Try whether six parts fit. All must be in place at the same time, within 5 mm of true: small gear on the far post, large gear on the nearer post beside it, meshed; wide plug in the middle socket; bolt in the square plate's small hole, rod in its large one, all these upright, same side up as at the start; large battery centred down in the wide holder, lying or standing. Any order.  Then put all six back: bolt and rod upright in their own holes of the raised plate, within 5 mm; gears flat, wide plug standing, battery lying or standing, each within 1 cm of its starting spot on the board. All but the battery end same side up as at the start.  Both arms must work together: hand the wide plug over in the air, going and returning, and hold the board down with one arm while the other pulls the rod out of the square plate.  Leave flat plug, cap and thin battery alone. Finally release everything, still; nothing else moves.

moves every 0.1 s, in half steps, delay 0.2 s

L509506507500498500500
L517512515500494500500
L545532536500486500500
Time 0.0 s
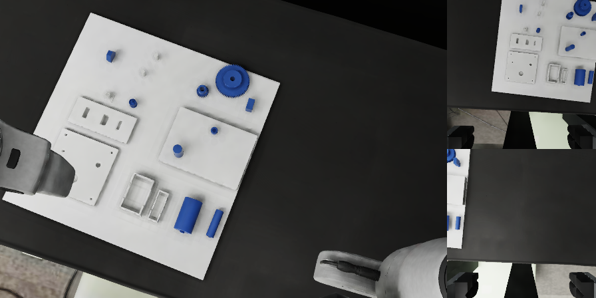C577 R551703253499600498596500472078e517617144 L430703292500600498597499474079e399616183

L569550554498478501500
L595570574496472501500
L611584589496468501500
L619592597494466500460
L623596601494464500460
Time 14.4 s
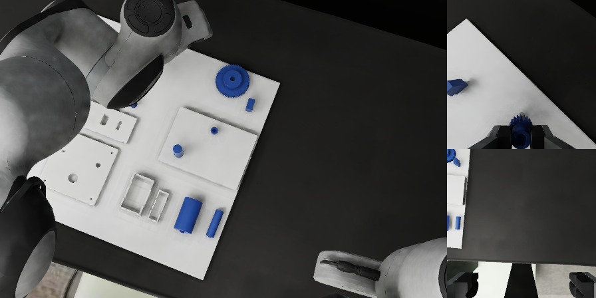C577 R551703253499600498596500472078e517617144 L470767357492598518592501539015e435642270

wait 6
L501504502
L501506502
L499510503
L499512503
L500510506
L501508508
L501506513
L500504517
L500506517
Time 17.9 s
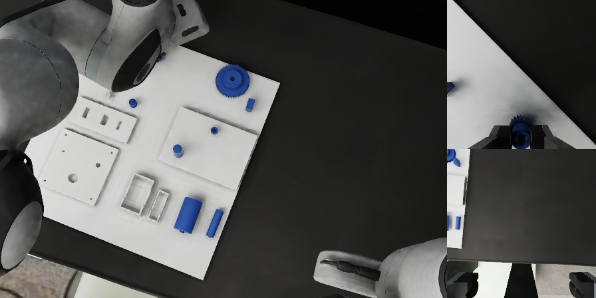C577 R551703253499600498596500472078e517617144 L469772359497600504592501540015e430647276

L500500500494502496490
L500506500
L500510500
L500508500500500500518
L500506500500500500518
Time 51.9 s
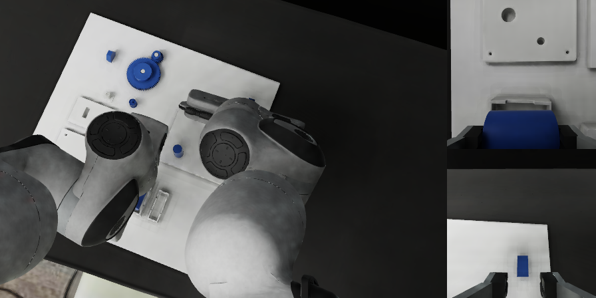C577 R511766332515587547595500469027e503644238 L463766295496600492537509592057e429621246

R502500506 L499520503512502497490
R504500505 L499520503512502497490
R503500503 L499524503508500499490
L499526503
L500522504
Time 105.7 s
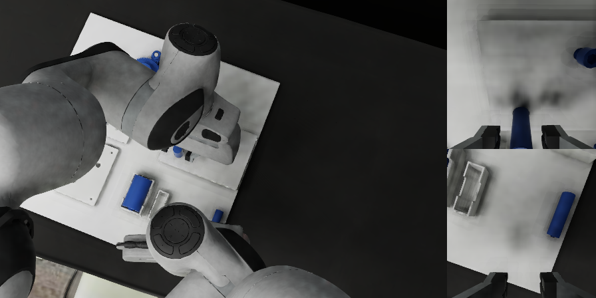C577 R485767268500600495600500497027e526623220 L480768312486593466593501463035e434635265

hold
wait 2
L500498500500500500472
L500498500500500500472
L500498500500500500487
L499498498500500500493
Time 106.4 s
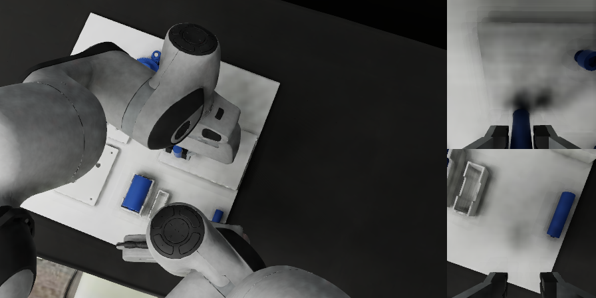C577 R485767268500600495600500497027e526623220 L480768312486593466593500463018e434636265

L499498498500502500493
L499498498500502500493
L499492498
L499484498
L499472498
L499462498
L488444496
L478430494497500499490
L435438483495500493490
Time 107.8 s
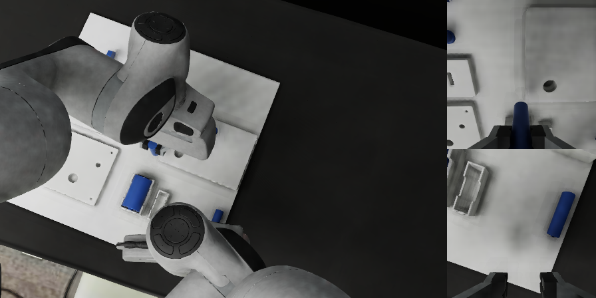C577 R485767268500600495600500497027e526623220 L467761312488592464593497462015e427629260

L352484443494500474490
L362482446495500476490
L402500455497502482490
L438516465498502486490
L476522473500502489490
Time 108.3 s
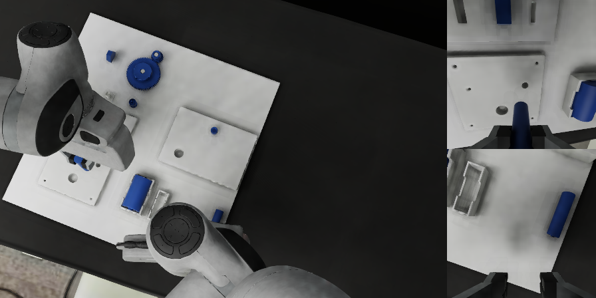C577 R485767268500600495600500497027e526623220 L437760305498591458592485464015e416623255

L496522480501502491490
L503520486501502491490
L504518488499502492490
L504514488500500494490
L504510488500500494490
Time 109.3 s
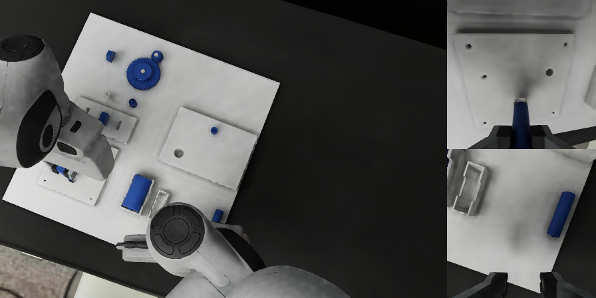C577 R485767268500600495600500497027e526623220 L432765303501591458591482464015e413623255

L501502493
L500500496
hold
hold
hold
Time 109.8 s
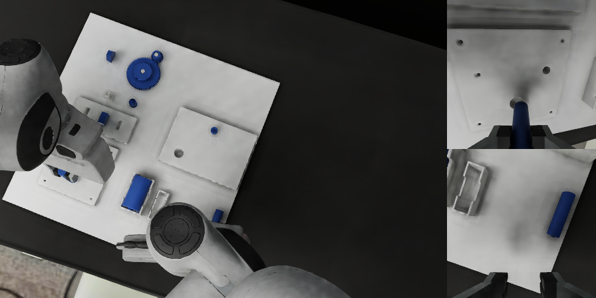C577 R485767268500600495600500497027e526623220 L432765301503591458591480464015e413623255

hold
hold
hold
hold
hold
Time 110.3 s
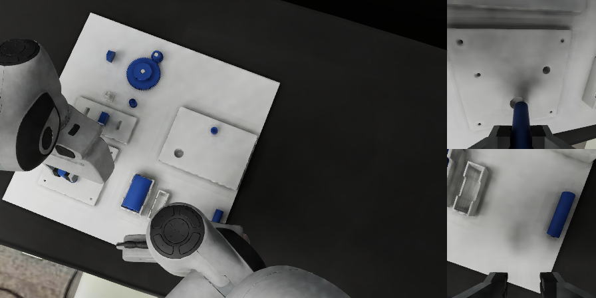C577 R485767268500600495600500497027e526623220 L432765302503591458591480464015e413623255

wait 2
L500500500
L500504500
L500506500
L500510500
L500512500
L500514500
L500514500
L501514502
L501514502
L501514502
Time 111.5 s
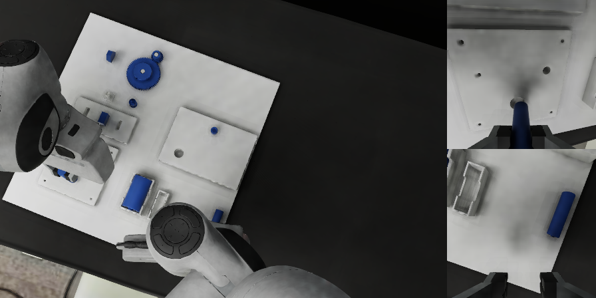C577 R485767268500600495600500497027e526623220 L432765302503591458591480464015e413623255

L501514502
L499514503
L497512503
L493508505
L490504508
L489504509
L487504510
L489504509
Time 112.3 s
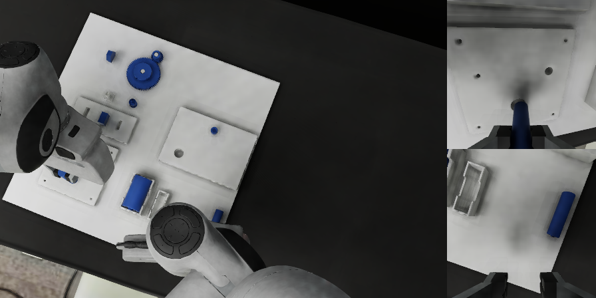C577 R485767268500600495600500497027e526623220 L432766301504591458591480464015e413623256

L490504508
L490506508
L492508507
L492510507
L493512505
L493510503
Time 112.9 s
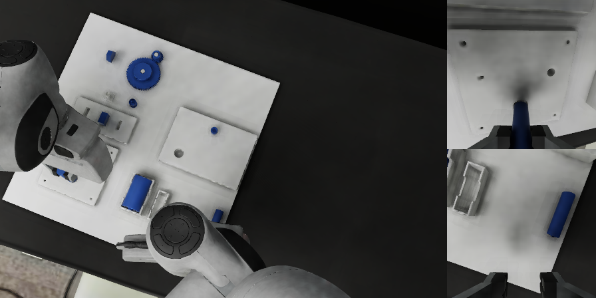C577 R485767268500600495600500497027e526623220 L431767302504591458591479464015e413624256

L493506503
L493504503
L493504503
L493504503501502504490
L494504502
L494504502503502507490
L496504501504500511490
L498504501505500513490
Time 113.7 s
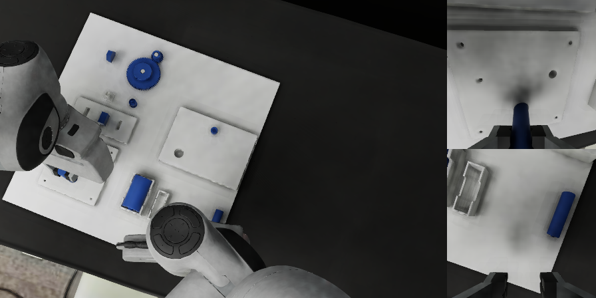C577 R485767268500600495600500497027e526623220 L432767302504591458591479463015e413624257

L498504501506498515490
L498504501506496515490
L500504500508496514490
L500504500508496514490
L500504500508496514490
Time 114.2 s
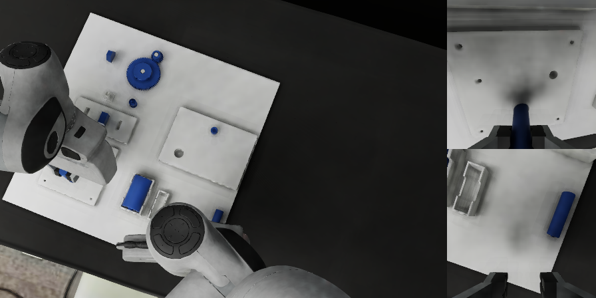C577 R485767268500600495600500497027e526623220 L432768302497591459591485462015e415624257

L500504500508496514490
L502502499510496513490
L502502499509496511490
L502502499508496510490
L500502500507496508490
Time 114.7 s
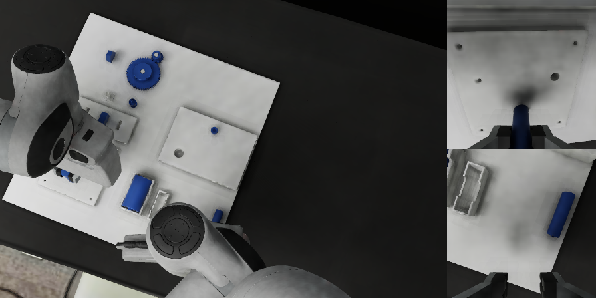C577 R485767268500600495600500497027e526623220 L432768302491592461592492461015e416624257

L500502500507496506490
L499502498506496504490
L499502498506496504490
L499502498506496504490
L499502498507496506490
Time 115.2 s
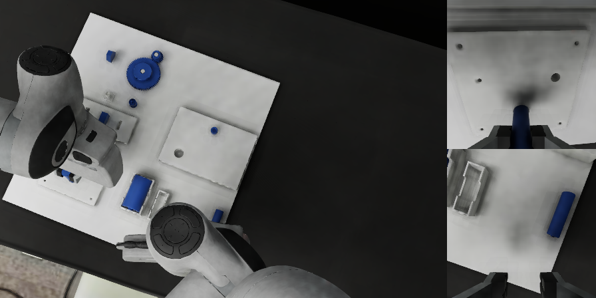C577 R485767268500600495600500497027e526623220 L433768302490592462592494461015e417624257

L501500497507496508490
L501500497508496510490
L501500497511496511490
L501500497509496507521
L501500497509496505521
L501500497506496504518
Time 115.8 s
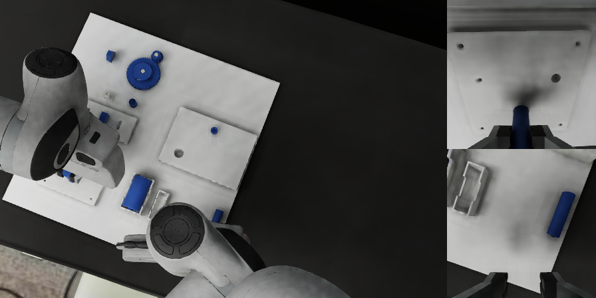C577 R485767268500600495600500497027e526623220 L433768302487592463592497461016e418624256

L506496493503496503500
L510494492
L510492494
L507492495
L503490497
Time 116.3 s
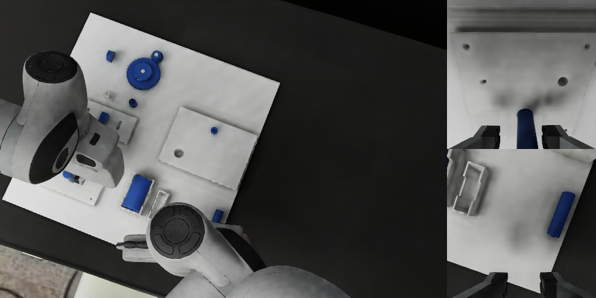C577 R485767268500600495600500497027e526623220 L432769302486593465593500463035e418624256

L499476498
L497464499
L504440499
L508422499
L556436512500500500500
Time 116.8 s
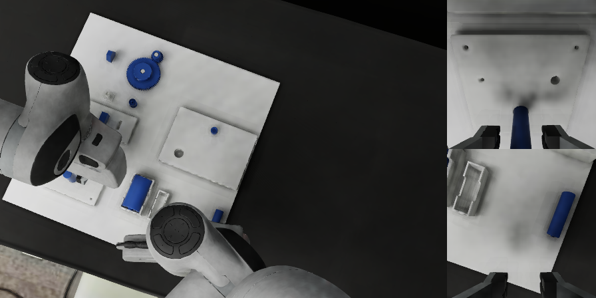C577 R485767268500600495600500497027e526623220 L433767302486593467593501463035e418623254

L605456525503500497500
L648478535505500496500
L671494543502500495500
L678504551500498496494
L676514556498498494494
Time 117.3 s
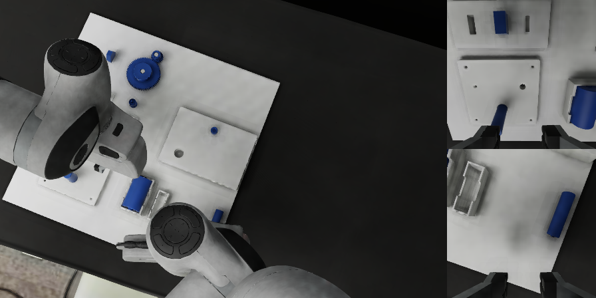C577 R485767268500600495600500497027e526623220 L449756307486595474592503461035e421621249

L674518561498496494500
L673522564498496494500
L670524563498496494500
L667526562499496496500
L620548546
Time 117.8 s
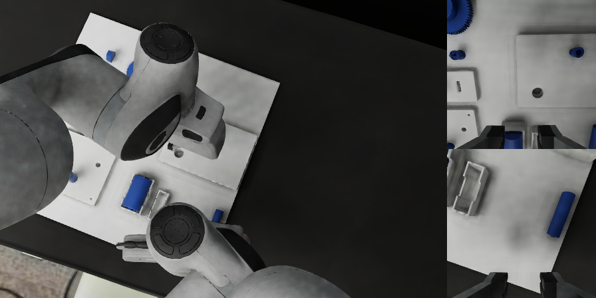C577 R485767268500600495600500497027e526623220 L477756315489597479592503461027e430626255

L575568532493498499500
L535568523492498501500
L512558519492498501500
L507538519
L507522519
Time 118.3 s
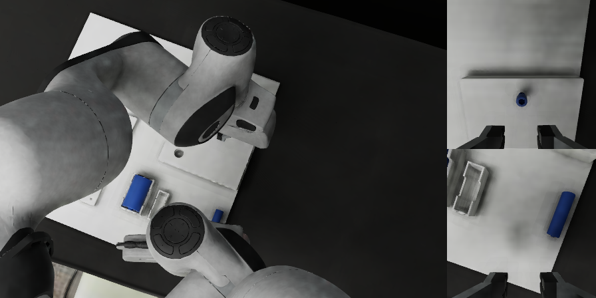C577 R485767268500600495600500497027e526623220 L495764319490597479593502462027e439636262

L507512519
L507508517
L506510515
L505510513
L504510509
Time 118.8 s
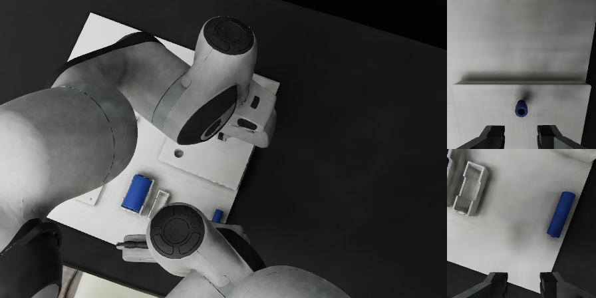C577 R485767268500600495600500497027e526623220 L495765320490597479593501463027e439638264

L502508506
L501504502
hold
L501496497
L503496497
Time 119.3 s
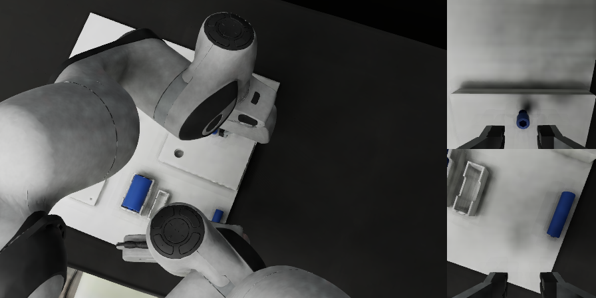C577 R485767268500600495600500497027e526623220 L495767322490597478593501463027e440640266

L501496497
hold
hold
hold
hold
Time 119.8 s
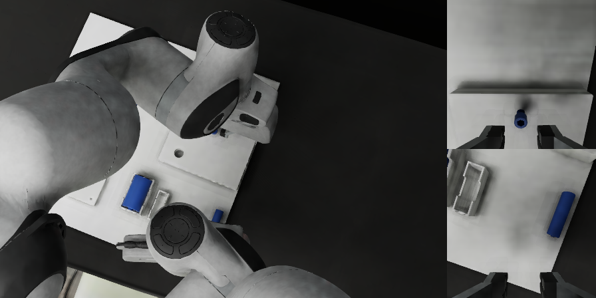C577 R485767268500600495600500497027e526623220 L496767322490597478593501463027e440640266

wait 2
L499508498
L499516498
L499524498
L499532498
L501532502
L503528503
L505520507
L506514509
L506510510
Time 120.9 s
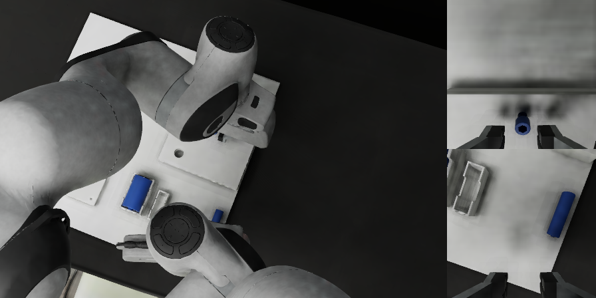C577 R485767268500600495600500497027e526623220 L495770320489596476593501463027e440641267

L506510510
L506510509
L502508506
L501504504
hold
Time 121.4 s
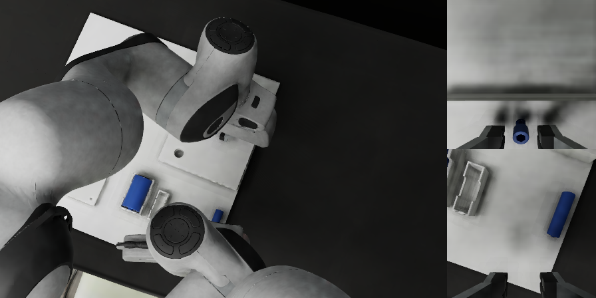C577 R485767268500600495600500497027e526623220 L496771321490597477593500463027e441642267

hold
hold
hold
hold
hold
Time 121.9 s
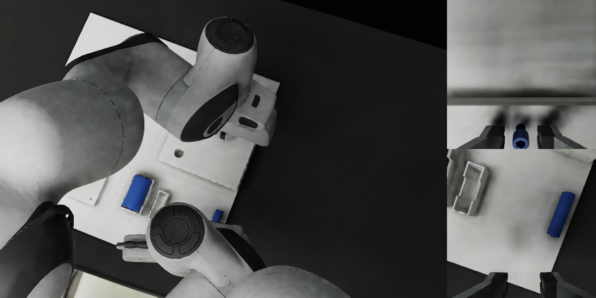C577 R485767268500600495600500497027e526623220 L496772322491597478593500463027e441643268

hold
L499500498500502500478
L499498498500502500478
L499498498500500500490
L497498499500500500494
L497498499500500500494
L497498499500500500494
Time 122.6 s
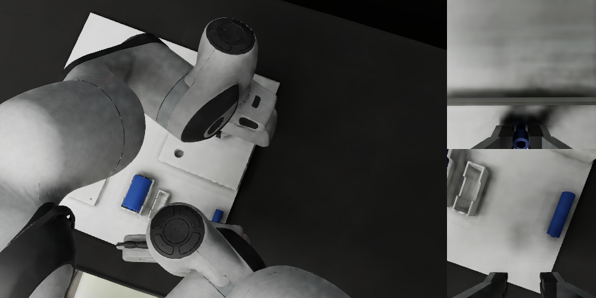C577 R485767268500600495600500497027e526623220 L496772322490597478593501462011e441642267

L499490498
L499482498
L499470498
L499460498
L482446492
L465436488499500496490
L421446476494500491490
L377460461491498489490
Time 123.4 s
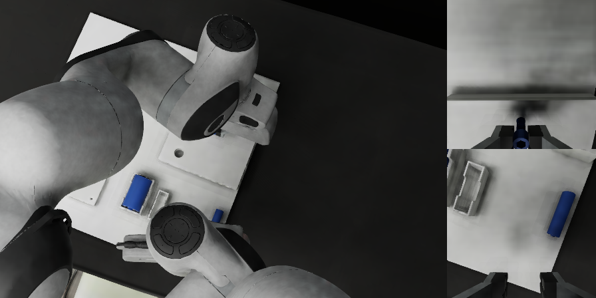C577 R485767268500600495600500497027e526623220 L496768322490597478592501462011e440641266

L345476446488498486490
L333484438488496481490
L333486434490496480490
L340486429492496480490
L349484430492498480490
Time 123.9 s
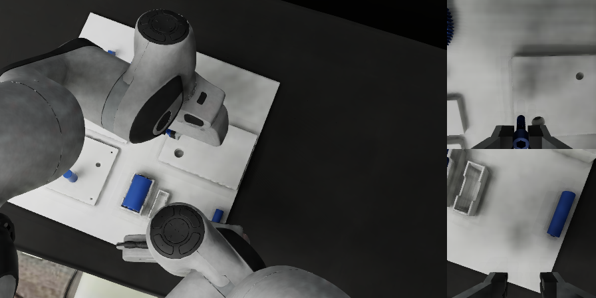C577 R485767268500600495600500497027e526623220 L473764319496596474592494462011e429631262

L358482432492498480490
L396498445496498484490
L433514456497498488490
L472522468499498492490
L497522477
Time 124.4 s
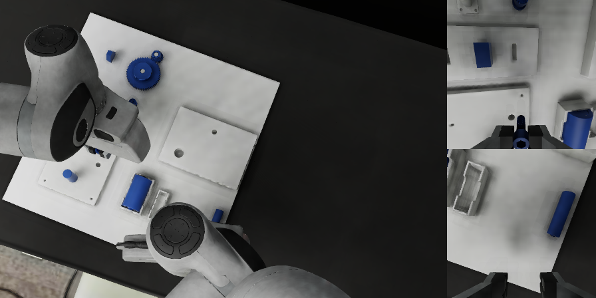C577 R485767268500600495600500497027e526623220 L444764310505595468591482463011e417625257

L507520484
L509518490
L509516490
L508512493
L508508493
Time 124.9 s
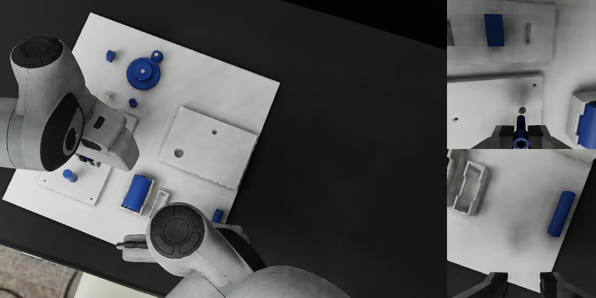C577 R485767268500600495600500497027e526623220 L442767308506595468591482462011e416625258

L508506493
L508506493
L508506493
L506506493
L502504495
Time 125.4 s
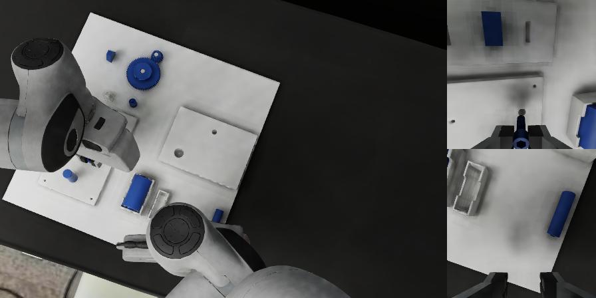C577 R485767268500600495600500497027e526623220 L443768308507594468591481463011e416625258

hold
hold
hold
hold
hold
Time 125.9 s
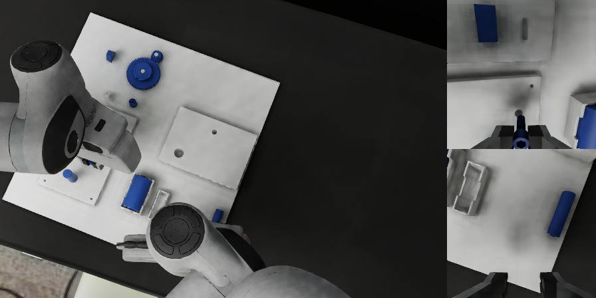C577 R485767268500600495600500497027e526623220 L443768308508594468591480464011e416625259

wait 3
L500500500
L500504500
L500506500
L501510502
L501512502
L503512501
L501510502
L501508502
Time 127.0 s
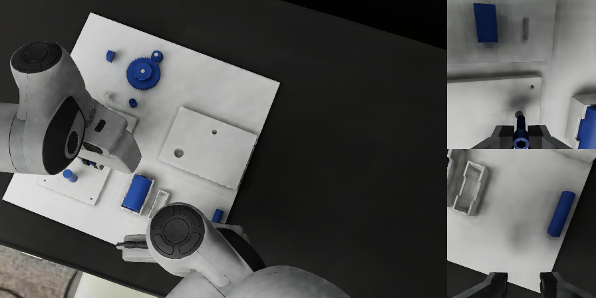C577 R485767268500600495600500497027e526623220 L443769307508594468591480464011e416626259

L501506504
L501506504
L500506504
L498506505
L494506507
L492504507
L492504507
L492504507
L492506507
L492508507
L494510507
L495512504
L494508502
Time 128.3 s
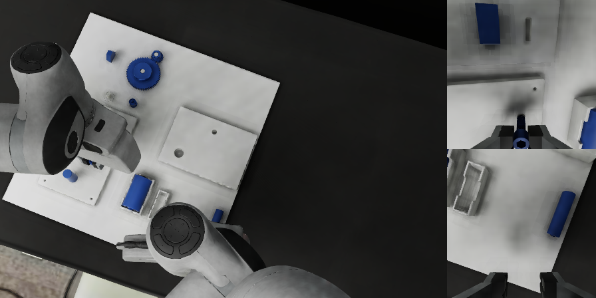C577 R485767268500600495600500497027e526623220 L443770308509594468591479464011e416626260

L494506502
L494502502
L494502502
L494502502501502504490
L494502502502502506490
L496502501503502507490
L496502501506500510490
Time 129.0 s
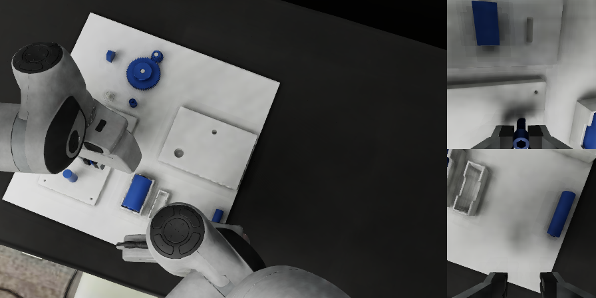C577 R485767268500600495600500497027e526623220 L443771308509594468591479464011e416627261

L496502501507498512490
L498502501508496514490
L498502501508496514490
L498502501510496513490
L497502499509496511490
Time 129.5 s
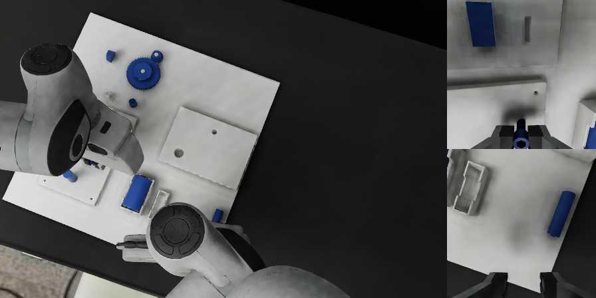C577 R485767268500600495600500497027e526623220 L443771308504595469591484462011e417627260

L497502499511496511490
L499502498511496511490
L500500500512496513490
L500500500509496511490
L500500500509496511490
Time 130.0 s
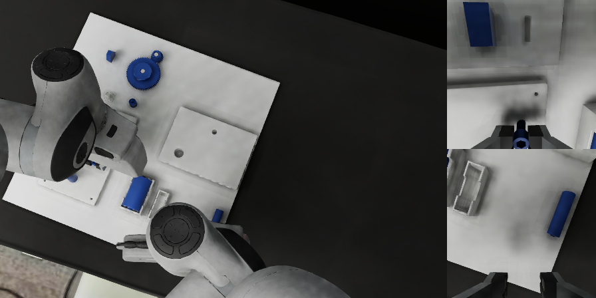C577 R485767268500600495600500497027e526623220 L444771308498596472592491461011e420627260

L500500500507496508490
L499500498507496506490
L497500499506496504490
L497500499505496502490
L497500499505496502490
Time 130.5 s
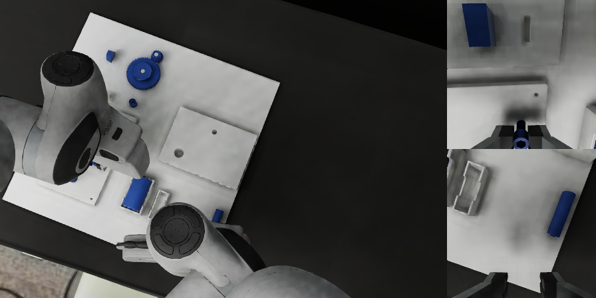C577 R485767268500600495600500497027e526623220 L444771308495596474592495461011e421627259

R500510500 L499500498506496504490
R500520500 L499500498507496506490
R500534500 L499498498508496510490
R498544501 L501498497508496510490
R496544500 L499498498507496508519
R494538502 L499498498507496506519
R491532506 L499498498506496504517
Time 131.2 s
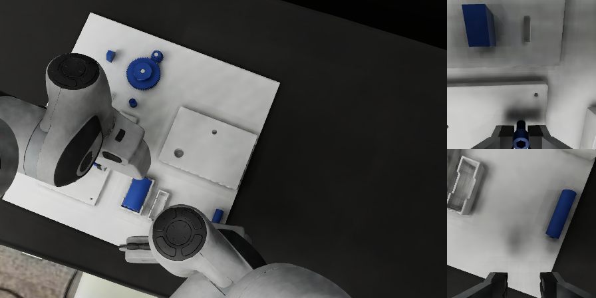C577 R486769267500600495600500498027e525624222 L444772308492597475592498461012e422627259

R491526510 L502496495
R491524510 L507494491
R491524510 L508494493
R492524507 L506478493
R492524507 L501464497
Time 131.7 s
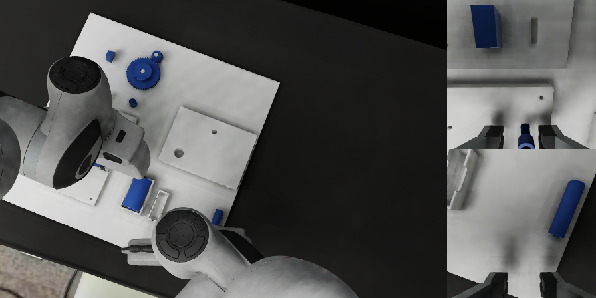C577 R486772267500600495600500498027e524626224 L444772308490597477593501463029e422626258

R492524507 L495428498
R491524510 L491398493
R491524510 L456394470484500504506
R491526510 L421402450473500509506
R492524507 L421448450473500507505
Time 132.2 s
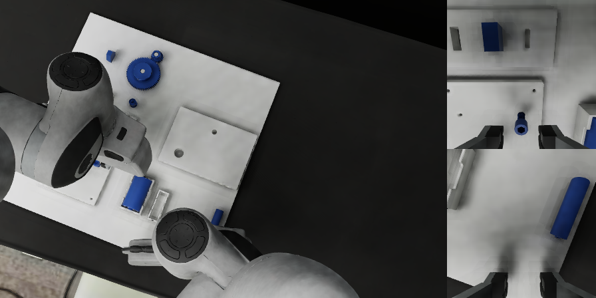C577 R486774267500600495600500498027e524627226 L444763308489597478593502463030e421623253

R492524507 L434490460480502504500
R492522507 L462516474486504502500
R492520507 L481524484489504500500
R492518507 L493516492492506497500
R492516507 L496510500494506496500
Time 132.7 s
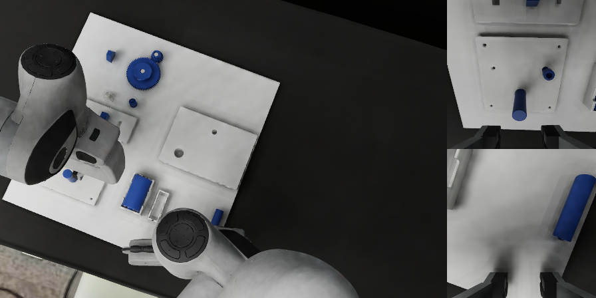C577 R486775267500600495600500498027e524628227 L434758302485594468593503465034e417619247

R492516507 L497504503497506497500
R494514507 L498502505497504497500
R496512506 L498502505497504497500
R496512506 L498502505497504497500
R496512506 L498502505497504497500
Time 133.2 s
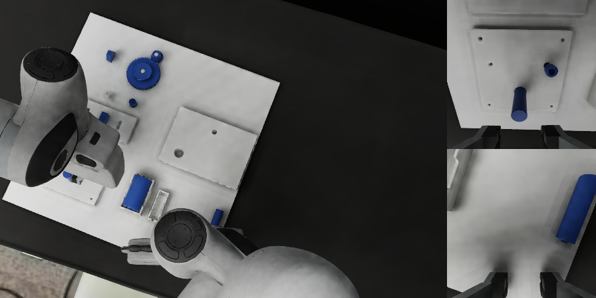C577 R485776267500600495600500498027e524629228 L433760301484593467593503464034e418619248

R496512506 L498502505
R496512506 L500502504
R496512506 L503500503
R496512506 L504500500
R496512506 L504498500
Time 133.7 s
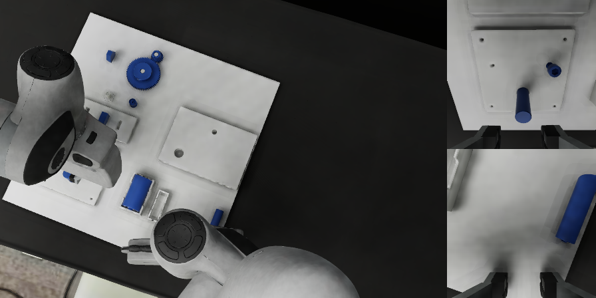C577 R485776267500600495600500498027e524629228 L432760302485593466593501462034e417620248

R496512506
R496512506
R496512506
R496512506
R496512506
